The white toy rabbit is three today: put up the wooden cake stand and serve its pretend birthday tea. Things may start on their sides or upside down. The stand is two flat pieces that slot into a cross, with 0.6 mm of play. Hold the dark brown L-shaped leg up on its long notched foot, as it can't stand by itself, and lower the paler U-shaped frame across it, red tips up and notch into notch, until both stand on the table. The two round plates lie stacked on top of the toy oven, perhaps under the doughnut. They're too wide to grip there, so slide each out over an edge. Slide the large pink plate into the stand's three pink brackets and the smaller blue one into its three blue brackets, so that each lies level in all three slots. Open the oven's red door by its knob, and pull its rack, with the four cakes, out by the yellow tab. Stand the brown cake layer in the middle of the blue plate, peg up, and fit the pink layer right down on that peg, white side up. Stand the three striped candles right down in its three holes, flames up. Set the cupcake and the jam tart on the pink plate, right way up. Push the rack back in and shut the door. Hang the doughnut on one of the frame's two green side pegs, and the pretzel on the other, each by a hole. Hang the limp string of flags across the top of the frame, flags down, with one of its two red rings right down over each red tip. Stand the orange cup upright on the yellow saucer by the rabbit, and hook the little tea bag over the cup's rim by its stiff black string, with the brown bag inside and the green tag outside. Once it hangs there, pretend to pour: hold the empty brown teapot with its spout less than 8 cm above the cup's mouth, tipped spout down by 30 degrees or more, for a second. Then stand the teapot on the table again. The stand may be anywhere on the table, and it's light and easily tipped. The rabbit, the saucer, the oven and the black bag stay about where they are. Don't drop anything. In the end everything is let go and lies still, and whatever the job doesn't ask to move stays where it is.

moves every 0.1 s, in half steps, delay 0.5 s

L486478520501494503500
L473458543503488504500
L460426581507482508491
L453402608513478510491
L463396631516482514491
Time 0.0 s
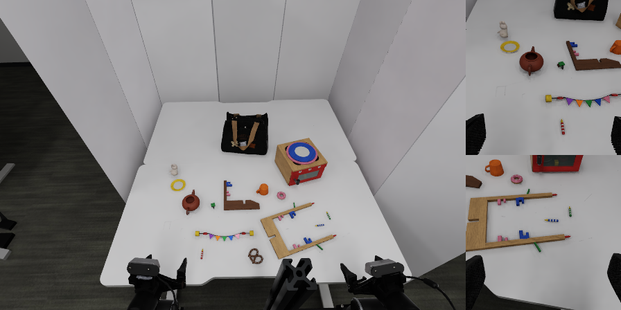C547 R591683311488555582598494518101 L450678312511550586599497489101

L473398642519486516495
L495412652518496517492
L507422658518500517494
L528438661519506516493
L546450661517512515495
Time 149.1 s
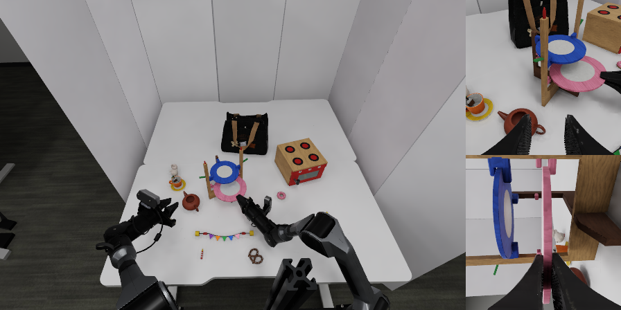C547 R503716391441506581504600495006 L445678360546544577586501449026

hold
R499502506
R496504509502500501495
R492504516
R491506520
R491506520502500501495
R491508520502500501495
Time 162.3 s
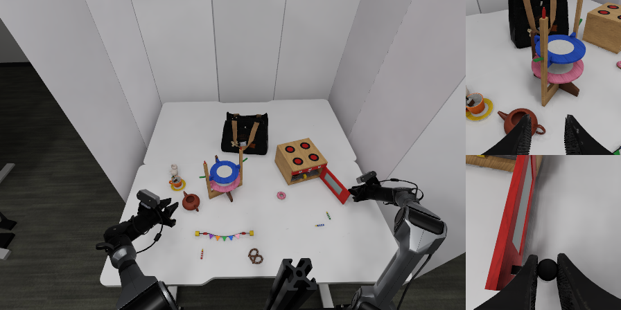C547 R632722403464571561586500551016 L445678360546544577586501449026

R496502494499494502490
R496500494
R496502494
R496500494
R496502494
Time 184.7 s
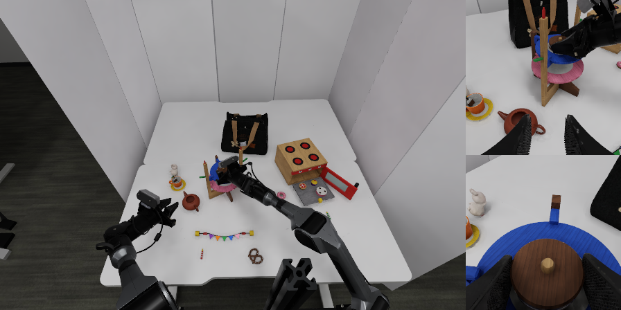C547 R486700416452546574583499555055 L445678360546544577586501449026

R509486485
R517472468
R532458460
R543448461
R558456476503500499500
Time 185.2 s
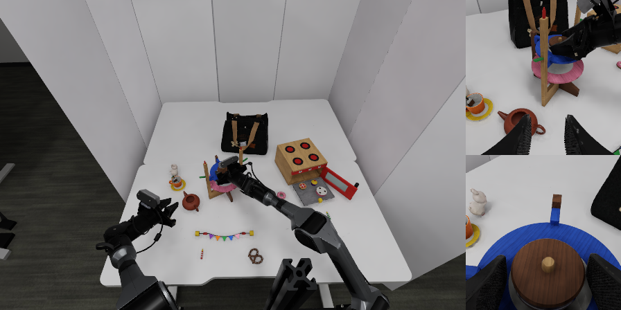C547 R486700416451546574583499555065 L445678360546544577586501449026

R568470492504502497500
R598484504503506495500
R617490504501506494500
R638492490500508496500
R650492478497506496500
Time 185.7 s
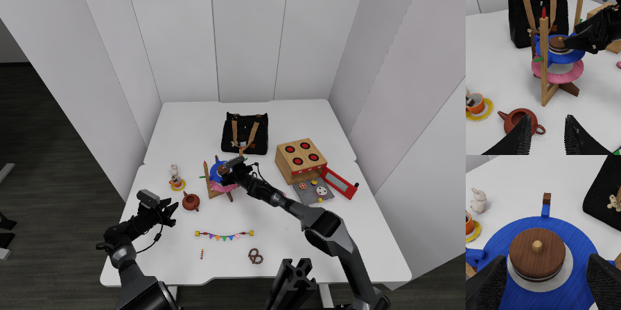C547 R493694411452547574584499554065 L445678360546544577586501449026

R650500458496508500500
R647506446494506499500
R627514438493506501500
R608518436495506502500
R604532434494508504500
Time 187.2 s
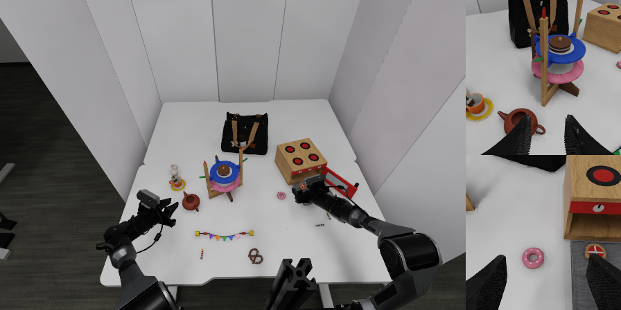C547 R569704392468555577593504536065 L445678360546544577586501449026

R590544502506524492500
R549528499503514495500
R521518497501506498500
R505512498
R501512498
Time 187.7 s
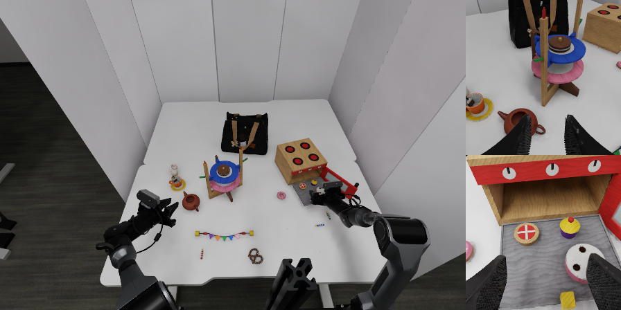C547 R593718398484553583598503517065 L445678360546544577586501449026

R499512497
R499512497
R499508497
R499506497
R499504497
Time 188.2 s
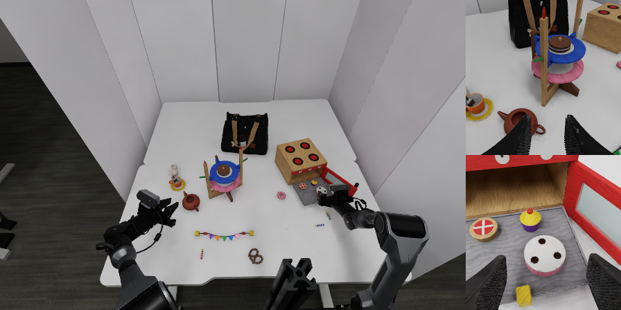C547 R602721399492551586600500509065 L445678360546544577586501449026

hold
hold
hold
hold
R498510519
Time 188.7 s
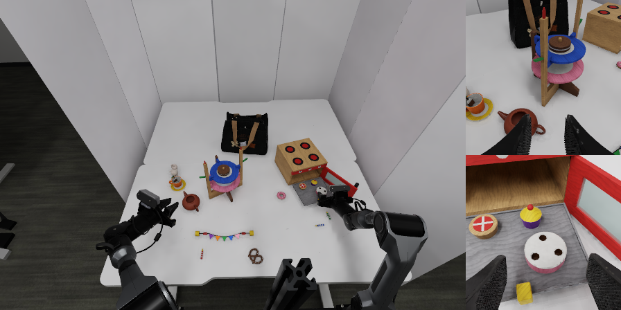C547 R602723398492552585600500509065 L445678360546544577586501449026

R495522538
R493528552
R493528557
R490526549
R490522540
R491510524
R492500516
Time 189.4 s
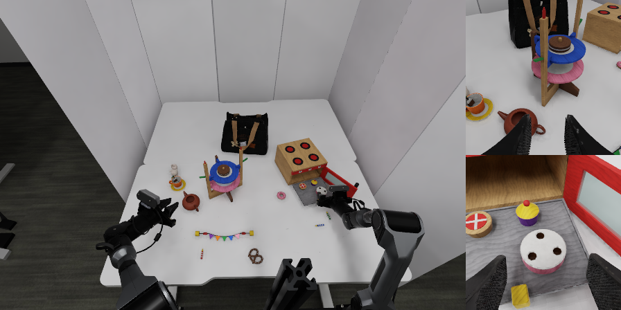C547 R602726401493553585600501508065 L445678360546544577586501449026

R493492510
R493490510
R493490510
R491490509
R492492507
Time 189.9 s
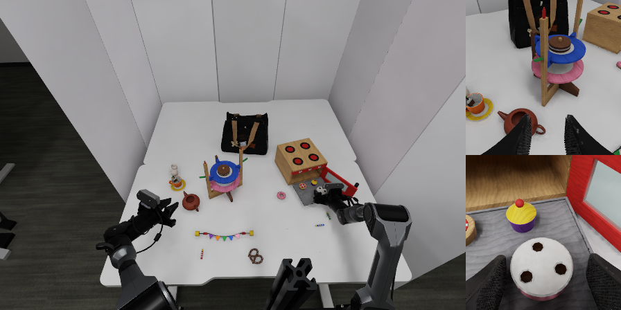C547 R602733407493553584600501508065 L445678360546544577586501449026

R496496505
hold
hold
hold
hold
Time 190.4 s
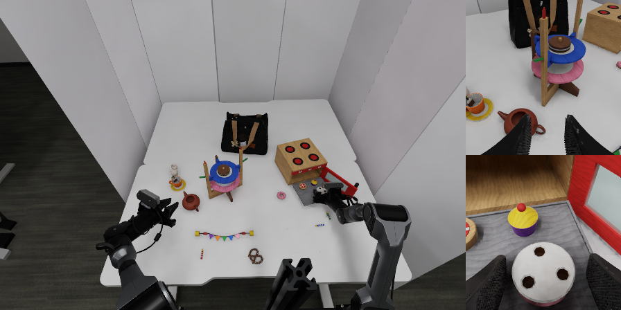C547 R601732408493552585600500508065 L445678360546544577586501449026

R500500500501500498472
R500500500501500498472
R501472498500500500485
R499444497500500500490
R500416482499498502490
R500402467499498502490
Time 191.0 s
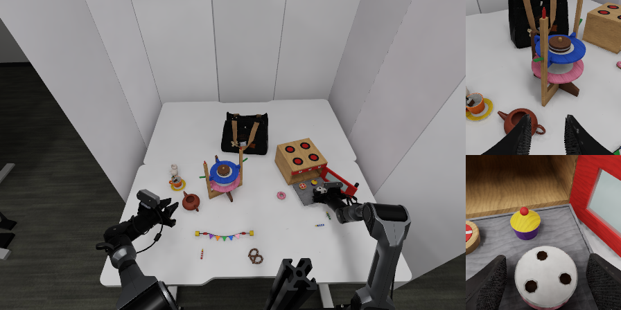C547 R601732409492552585600500509058 L445678360546544577586501449026

R495406454
R493418448494498499490
R468428474493494497490
R439436502494488495490
R415450531494486495490
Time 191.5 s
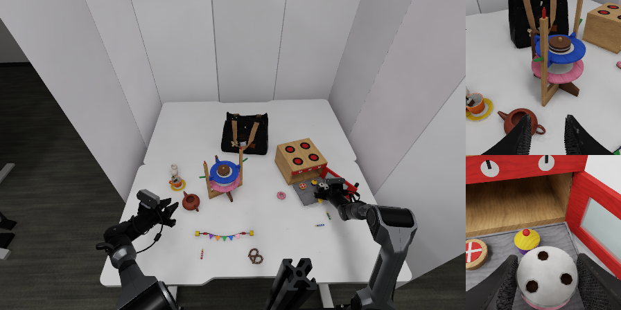C547 R601722409492550586600500509047 L445678360546544577586501449026

R404460545496484494490
R386464550498484495490
R371472549495484496490
R357472541495484497490
R351470534495486497490
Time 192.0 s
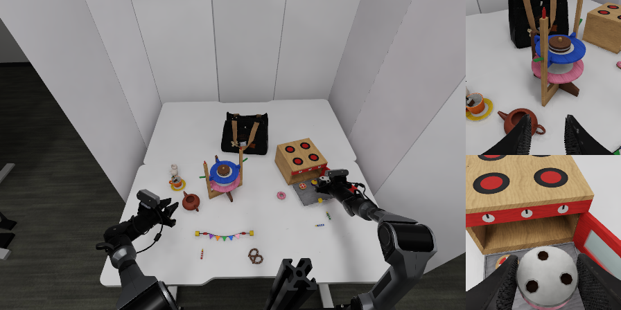C547 R594704405489551585599499514047 L445678360546544577586501449026

R349470520495486497490
R349468511496488498490
R351468496497488496490
R353468488499488497490
R366470479499490497490
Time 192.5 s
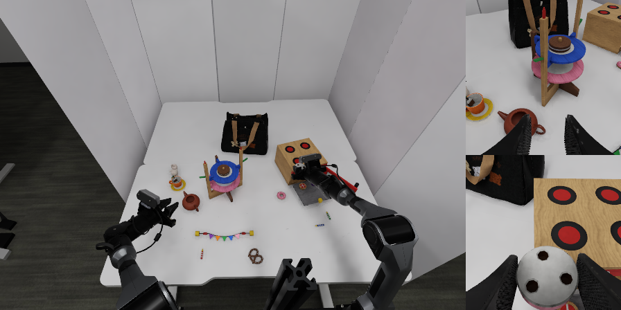C547 R566695416478551583596497527047 L445678360546544577586501449026

R380474474498492499490
R406480474496494498490
R425484476497496496490
R442488477496498498490
R447490477496498498490
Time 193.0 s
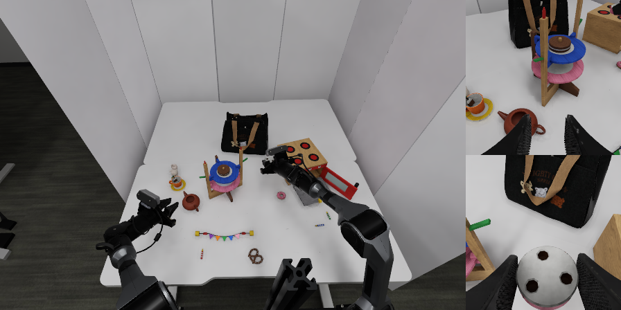C547 R532687417468551580592498538047 L445678360546544577586501449026

R448490475498498499490
R447490473497498501490
R434490471497496501490
R427488472497496501490
R428498488
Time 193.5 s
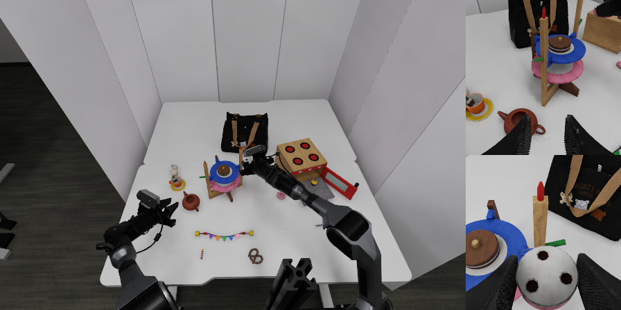C547 R512683412463551577590498544047 L445678360546544577586501449026

R431510505496498500490
R453530529
R474544545
R488546545
R495544539
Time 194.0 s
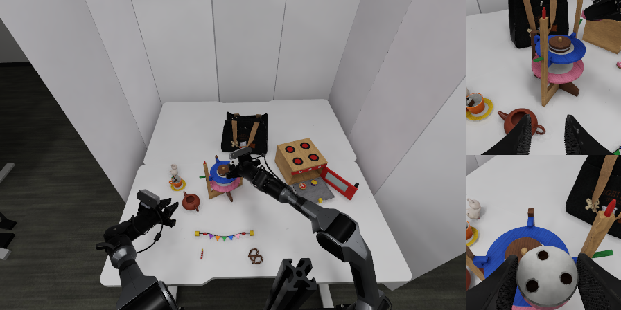C547 R497680407459551576588500548047 L445678360546544577586501449026

R500538538
R501534536
R504522524
R511510514
R514500509
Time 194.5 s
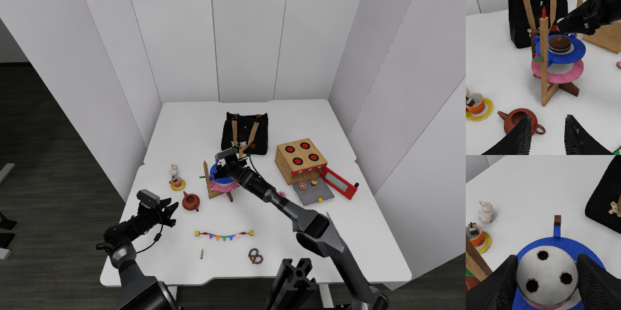C547 R485686412456552574586501550047 L445678360546544577586501449026

R514494509
R514496509
R514500507
R513502506
R509502504
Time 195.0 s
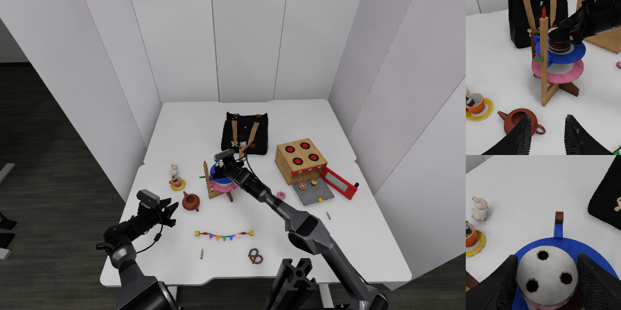C547 R483692416457552574587501550047 L445678360546544577586501449026

R504500502
R503500499
hold
hold
R498494499
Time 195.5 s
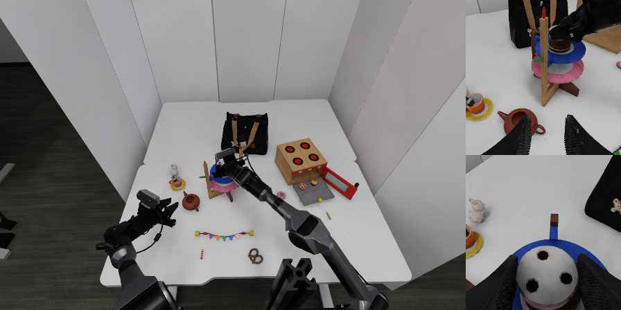C547 R485692417458552574587501549047 L445678360546544577586501449026

R497492501
R497492501
R497492501
R500494500
R498496499
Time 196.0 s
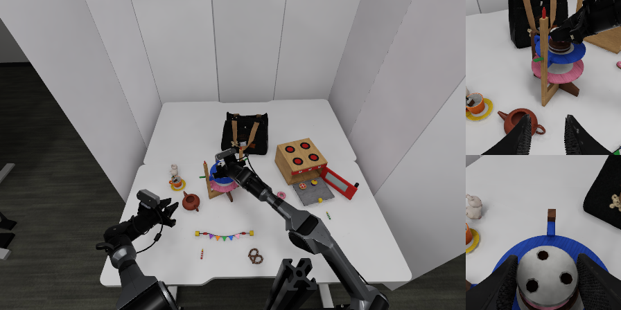C547 R485693417459554574587500549047 L445678360546544577586501449026

hold
hold
hold
R501502503
R502506505
R502506505
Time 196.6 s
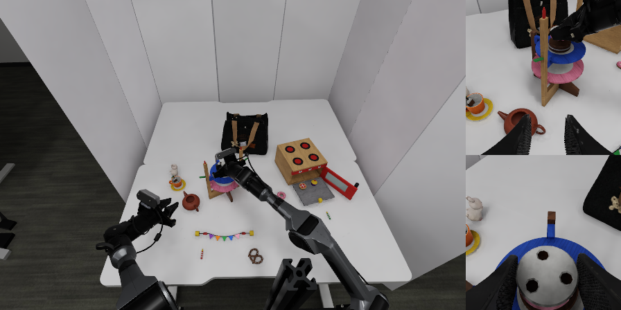C547 R485692417458553574587500549047 L445678360546544577586501449026

R503506504
R503508504
R503510504
R503510504
R503510504
R503508504
R502508501
R500508500
R500506500
R500504500
R500504500
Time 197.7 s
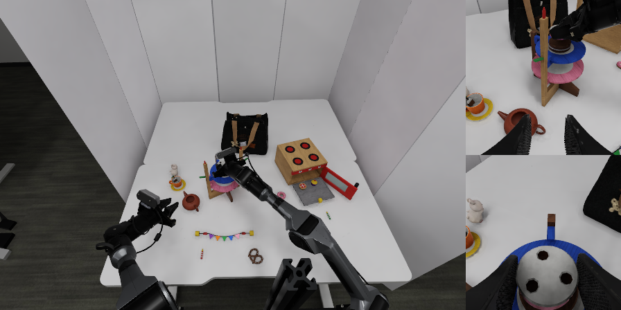C547 R485692417458552574587501549047 L445678360546544577586501449026

hold
hold
hold
hold
R502500501502500501490
hold
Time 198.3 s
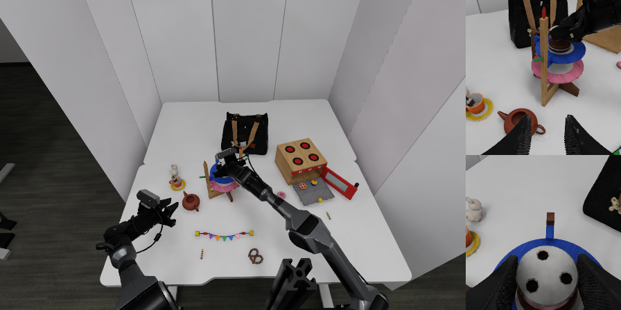C547 R485693417458553574587501549047 L445678360546544577586501449026

R502496501
R502486501
R502486501
R500488500
R500494500
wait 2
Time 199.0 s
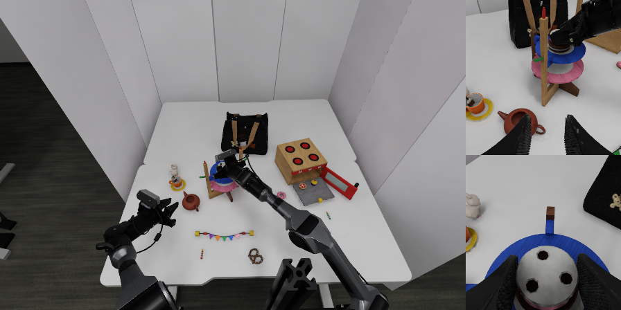C547 R485695417458553574587500549047 L445678360546544577586501449026

hold
R500508500
R499514502
R497518501
R499520502
R500516500
R500510500
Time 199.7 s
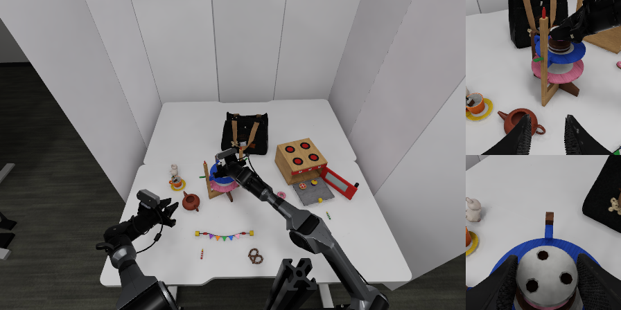C547 R486693417458552574587500549047 L445678360546544577586501449026

hold
hold
hold
R496502498502500501517
R493502497503498499517
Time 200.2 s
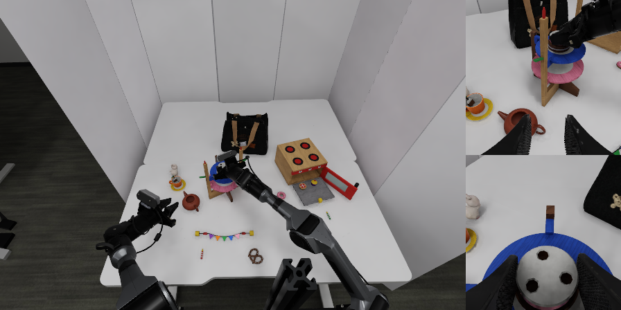C547 R485696418458552574587500549047 L445678360546544577586501449026

R493500497502498501511
R494500495
R504490482
R514476467
R523456447
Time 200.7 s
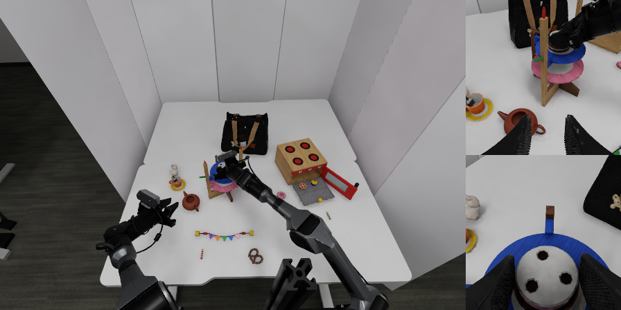C547 R485696418458551575587500549057 L445678360546544577586501449026

R529440434
R529446434502498501500
R529456443
R558476485509498495500
R587490521512500493500
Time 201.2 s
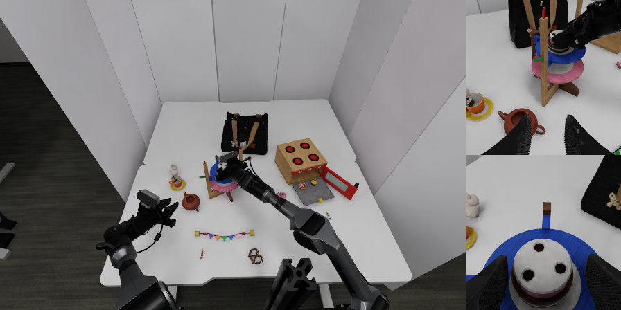C547 R488694415458552575587500549063 L445678360546544577586501449026

R602500555518500491500
R614504576520502490500
R610508572517502492496
R603514562513500495500
R614518554509500500495
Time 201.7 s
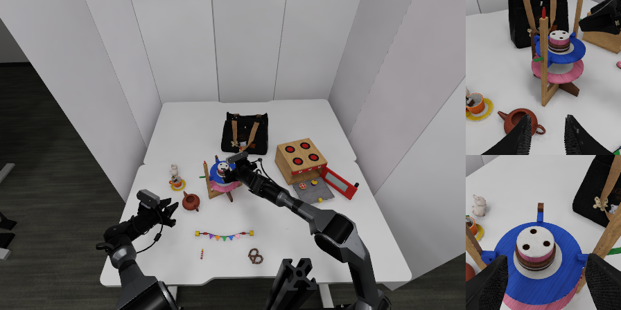C547 R496684405458550576587499549063 L445678360546544577586501449026

R626522551506500505500
R643524543506500507500
R651526536507502508500
R653530517510498502495
R653532504510494498495
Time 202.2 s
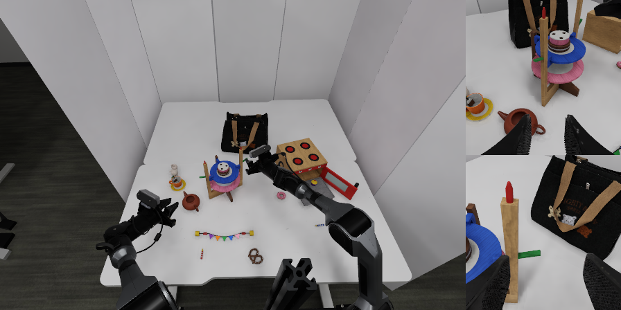C547 R521685420461542582587488548059 L445678360546544577586501449026

R647538479507486494495
R642544461504482491500
R623548441499480493500
R606548430496478494500
R581546423494478499500
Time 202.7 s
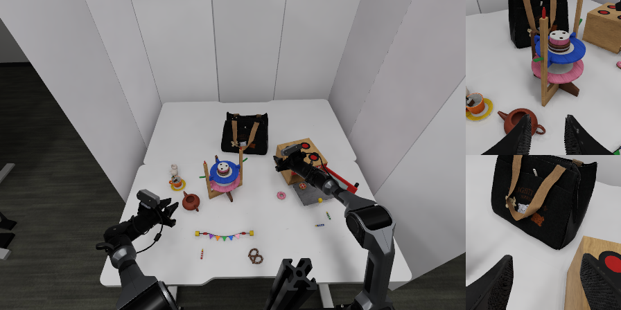C547 R553690427459537584587489547054 L445678360546544577586501449026

R565544418492480503500
R548558426486482507500
R539572436481482507500
R510586474479488503500
R485602504474492503500
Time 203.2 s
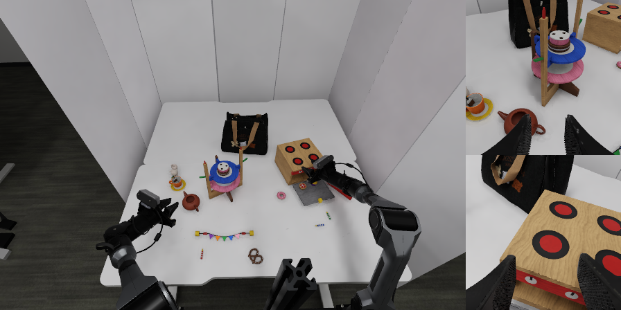C547 R581699417451538579580485557050 L445678360546544577586501449026

R472596522478498501500
R471582528482500500500
R481554522489502499500
R493530514494504499500
R499516511
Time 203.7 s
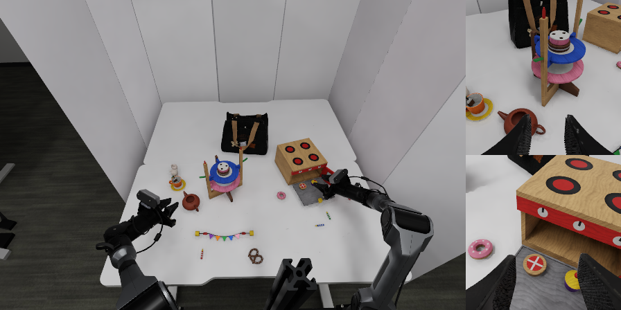C547 R590711405441543568573494568050 L445678360546544577586501449026

R501512512
R500510509
R500512509
R499510506
R500506504
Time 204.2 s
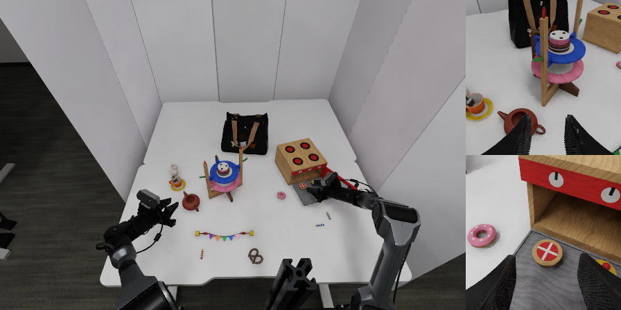C547 R586722407439549563572500569050 L445678360546544577586501449026

hold
hold
hold
hold
hold
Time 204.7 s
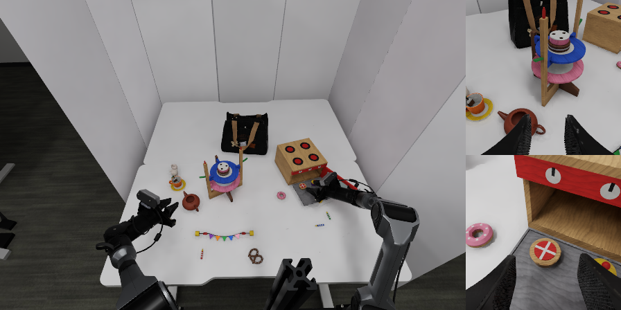C547 R586723408440550563573501568050 L445678360546544577586501449026

R487512514
R475526526
R468534531
R469536532501498498500
R476532526
R481528522
R490518511
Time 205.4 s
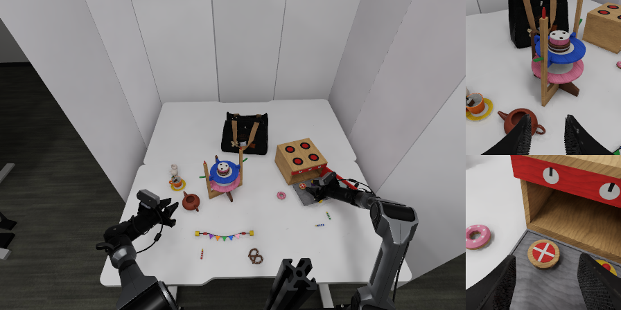C547 R585724410441549563573501568050 L445678360546544577586501449026

R497508505
hold
hold
hold
hold
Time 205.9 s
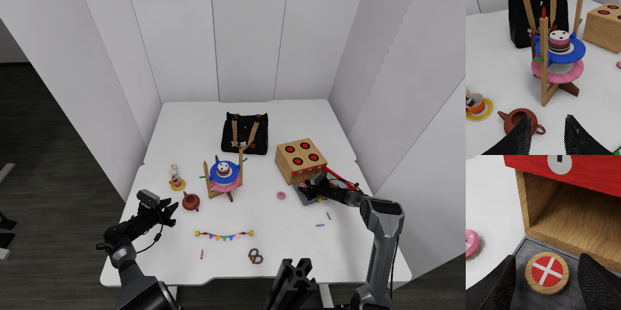C547 R580731415440550563573501568050 L445678360546544577586501449026

R504494497
R504490495
R504492495
R502492496
R500492496
R500492496
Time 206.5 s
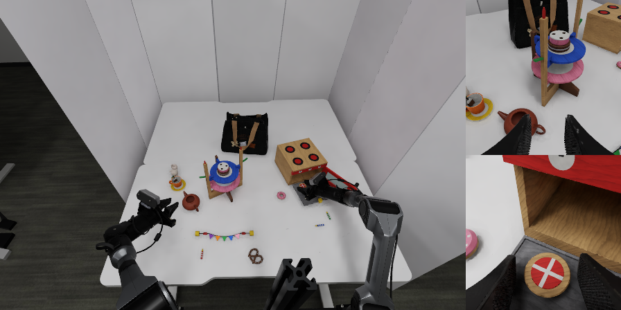C547 R579732416440550563573501569050 L445678360546544577586501449026

R500492496
R500492496
R500496496500500500473
R500500496500500500473
R500502496500500500486
R502504496
R501504498
R501504498
R501504498
R498478499
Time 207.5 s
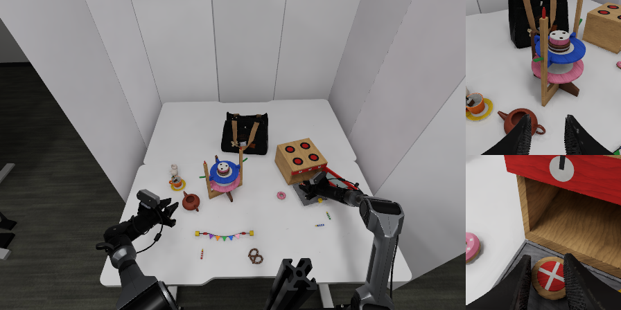C547 R579730415440549563573500569025 L445678360546544577586501449026

R494452499
R466434484504500502500
R438426468509498504500
R412434443512498503500
R401440429514500504500
R417454428513502502500
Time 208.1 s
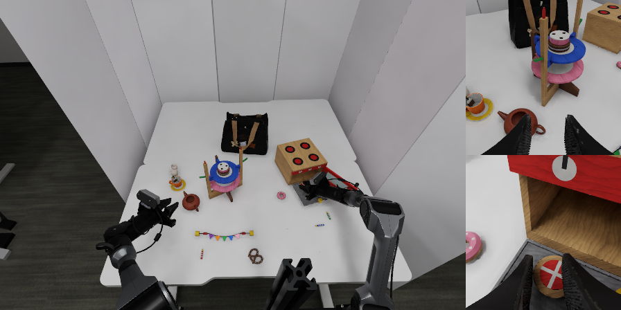C547 R579729415440549563573500569024 L445678360546544577586501449026

R437466433511504501500
R432472437508506497500
R416474438505506494500
R396474471503504493500
R389476505503502495500
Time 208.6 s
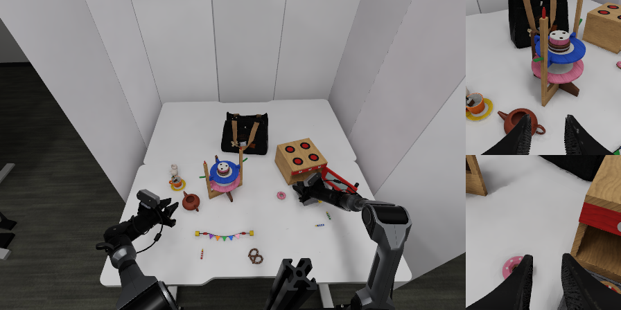C547 R566717404439545565573499569024 L445678360546544577586501449026

R385478528499502497500
R383478538497502501500
R366482527492500503500
R350484518489498504500
R360484507489496504500
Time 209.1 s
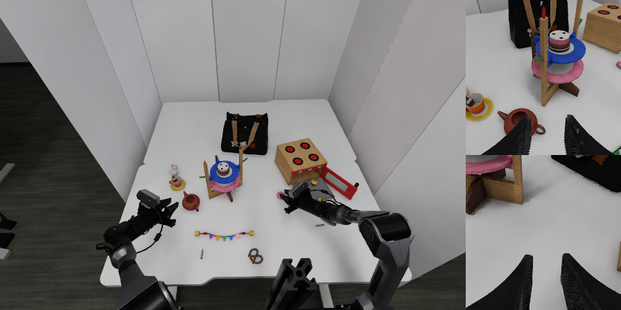C547 R548713392442546568574495567024 L445678360546544577586501449026

R377486499490498506500
R412494507493500506500
R436500518
R451502530
R456504537
